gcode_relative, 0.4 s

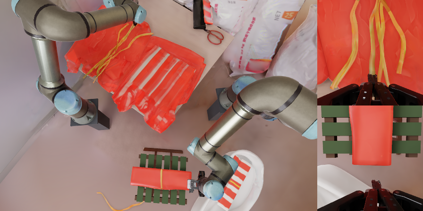R -455 -190 392, 0 0 -100, 99 -16 0, 1. L 550 101 502, 0 0 -100, 66 75 0, 2. Camera -316 18 1514, 28 -2 -96, -9 -100 -1

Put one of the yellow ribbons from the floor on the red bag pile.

T1 G91 G1 X0.0 Y0.0 Z0.0 A0.0 B0.0 C0.0 S1.9
T2 G91 G1 X14.6 Y-13.7 Z-17.5 A0.1 B0.1 C0.0 S29.7
